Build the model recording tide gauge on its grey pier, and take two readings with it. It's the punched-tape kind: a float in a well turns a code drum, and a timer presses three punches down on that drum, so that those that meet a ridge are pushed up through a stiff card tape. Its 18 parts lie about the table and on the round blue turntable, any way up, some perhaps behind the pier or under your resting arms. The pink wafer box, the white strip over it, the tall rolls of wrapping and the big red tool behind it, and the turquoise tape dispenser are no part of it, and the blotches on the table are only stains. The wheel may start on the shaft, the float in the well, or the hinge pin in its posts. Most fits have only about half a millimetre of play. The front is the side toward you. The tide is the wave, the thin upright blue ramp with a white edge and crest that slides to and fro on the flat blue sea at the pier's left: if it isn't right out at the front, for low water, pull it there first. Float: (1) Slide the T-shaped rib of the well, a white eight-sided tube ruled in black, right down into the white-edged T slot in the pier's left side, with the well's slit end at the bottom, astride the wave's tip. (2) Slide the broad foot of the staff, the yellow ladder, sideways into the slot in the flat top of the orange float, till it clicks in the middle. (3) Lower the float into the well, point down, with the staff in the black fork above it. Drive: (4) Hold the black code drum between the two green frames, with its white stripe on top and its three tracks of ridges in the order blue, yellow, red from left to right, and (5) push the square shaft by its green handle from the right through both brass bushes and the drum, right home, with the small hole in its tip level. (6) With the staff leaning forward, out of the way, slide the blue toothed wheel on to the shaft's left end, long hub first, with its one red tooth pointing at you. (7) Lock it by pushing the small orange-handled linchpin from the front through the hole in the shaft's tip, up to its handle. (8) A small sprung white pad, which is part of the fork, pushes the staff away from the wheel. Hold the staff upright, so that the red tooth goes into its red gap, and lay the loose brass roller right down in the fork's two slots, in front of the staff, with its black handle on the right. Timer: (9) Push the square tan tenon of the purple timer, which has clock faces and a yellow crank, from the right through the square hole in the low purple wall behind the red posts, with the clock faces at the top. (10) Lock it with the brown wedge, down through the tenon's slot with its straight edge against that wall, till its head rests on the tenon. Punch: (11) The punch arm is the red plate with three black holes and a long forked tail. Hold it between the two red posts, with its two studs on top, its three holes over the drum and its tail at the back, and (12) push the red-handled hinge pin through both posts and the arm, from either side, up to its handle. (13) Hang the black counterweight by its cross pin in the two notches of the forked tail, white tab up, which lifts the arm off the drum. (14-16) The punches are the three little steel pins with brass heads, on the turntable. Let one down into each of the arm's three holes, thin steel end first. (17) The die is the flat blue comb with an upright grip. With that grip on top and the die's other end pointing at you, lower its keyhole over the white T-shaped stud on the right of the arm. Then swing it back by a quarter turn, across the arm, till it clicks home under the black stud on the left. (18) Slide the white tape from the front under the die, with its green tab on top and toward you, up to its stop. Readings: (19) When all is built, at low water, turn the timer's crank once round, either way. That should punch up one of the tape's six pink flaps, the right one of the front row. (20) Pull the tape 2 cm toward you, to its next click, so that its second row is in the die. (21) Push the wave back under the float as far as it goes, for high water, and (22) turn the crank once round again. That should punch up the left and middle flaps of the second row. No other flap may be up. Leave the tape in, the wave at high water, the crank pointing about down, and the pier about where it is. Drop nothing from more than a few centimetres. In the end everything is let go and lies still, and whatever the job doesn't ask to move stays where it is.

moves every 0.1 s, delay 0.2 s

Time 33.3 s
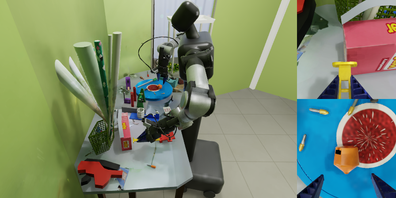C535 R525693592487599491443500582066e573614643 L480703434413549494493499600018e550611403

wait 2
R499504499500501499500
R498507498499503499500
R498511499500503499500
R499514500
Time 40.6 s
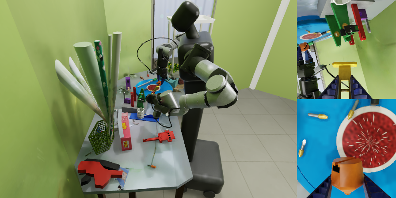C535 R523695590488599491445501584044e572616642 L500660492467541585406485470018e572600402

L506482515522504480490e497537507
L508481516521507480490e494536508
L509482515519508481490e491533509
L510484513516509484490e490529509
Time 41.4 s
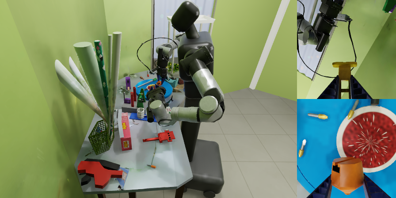C535 R523695590488599491445501584044e572616642 L508646503496502600411546496018e568623407

hold
hold
hold
hold
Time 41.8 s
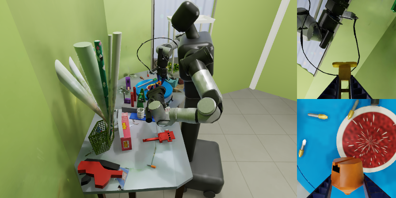C535 R523695590488599491445501584044e569618641 L508645503498500600412548498018e567625408

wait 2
R494496488499499501490e493506497
R481485460495494505490e476515490
R471471431490488509490e459521481
R472461418489484510490e448520473
R481460425491484509490e449514471
R491472451495488507490e465506478
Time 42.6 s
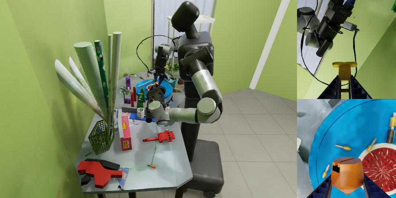C535 R514685566480595477434504575044e559623636 L508645503498500600412548498018e567625408

R497489481499495503490e486502491
R500499497
hold
hold
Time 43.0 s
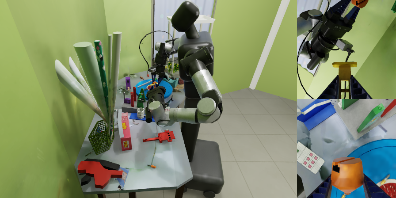C535 R511678554477593471426503567044e548625629 L508646503498500600412548498018e567625408

hold
R491496488498497503490e494500496
R470482460493488511490e477498485
R453465428490478519490e460494471
R452454413490474523490e451488461
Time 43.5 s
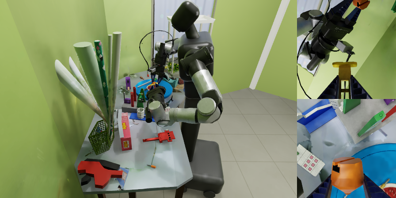C535 R503672542471588462418498557044e540624623 L508646503498500600412548498018e567625408

R464454417492476522490e457484462
R480469445495484516490e473487473
R493488478498493506490e490494490
R498499496
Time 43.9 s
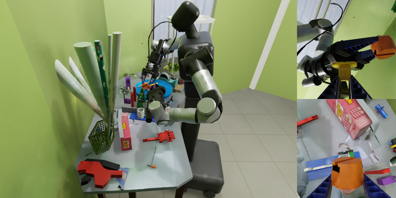C535 R491657515463575444408480534044e528621614 L508646503498500600412548498018e567625408

hold
hold
hold
R504499497
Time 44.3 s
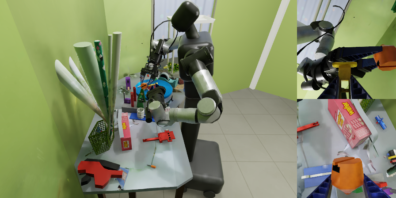C535 R490657514464575444408480533044e526620612 L508646503498500600412548498018e567625408

R507499496
R508500495
R507500496
R507500496
R506500497
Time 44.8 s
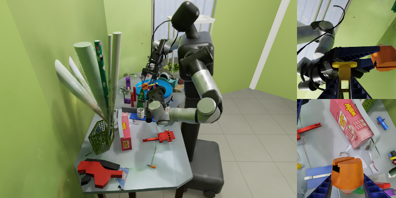C535 R493657512464574444408480533044e526621610 L508646503498500600412548498018e567625408

R506500497
R504500498
R503500498
R503500498
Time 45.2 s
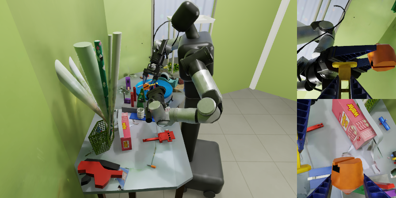C535 R495657511464574444408480533044e525621609 L508646503498500600412548498018e567625408

R505500497
R505500497
R505500498
R504499498
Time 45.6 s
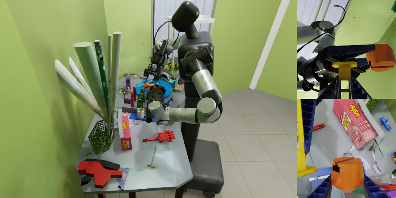C535 R496657510464574444408480533044e525621608 L508646503498500600412548498018e567625408

R505499497
R505500497
R505500498
R504500498
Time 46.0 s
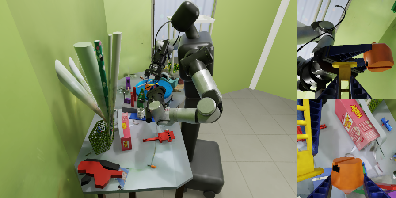C535 R498657509464574444408480533044e525622607 L508646503498500600412548498018e567625408

R503500498
hold
hold
hold
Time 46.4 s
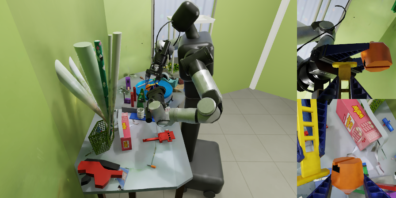C535 R499657509464574444408480533044e524622607 L508646503498500600412548498018e566626408

hold
L499500500
L498501500501500499490
L498502500502501499490
L498502499
L497502499502500499490
L498501500
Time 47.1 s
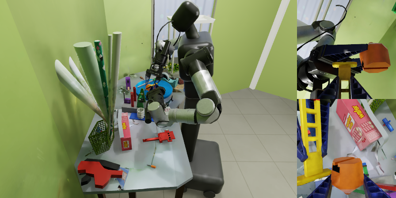C535 R499657509464574444408480533044e524622607 L508646503499498600413548500018e566627409

hold
L498500500
L497501500
L497500500
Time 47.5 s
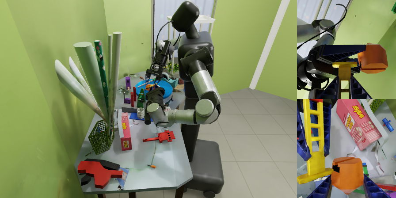C535 R499657509464574444408480533044e524622607 L507647503499497600413549500018e565628409

L498500500
L498500500
L498501500
L497501500
